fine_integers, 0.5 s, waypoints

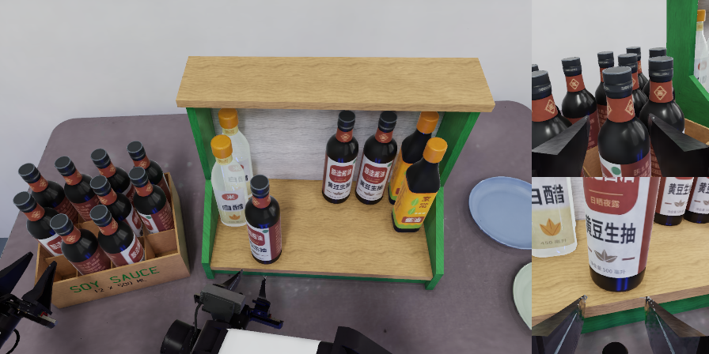R 312 76 95, 92 -29 -26, -30 -95 0, 45. L 281 430 228, 94 -33 1, -33 -94 -8, 46. Camera -21 3 871, 60 5 -80, 2 -100 -5
31182,7588,9473,23288,-3570,17786,4514,28128,43009,22777,20424,-4253,20963,4584

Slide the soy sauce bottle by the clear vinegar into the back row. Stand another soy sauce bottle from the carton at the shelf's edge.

31181,7514,9340,23185,-3475,17784,4616,28109,42885,21406,20420,-3330,20301,4724
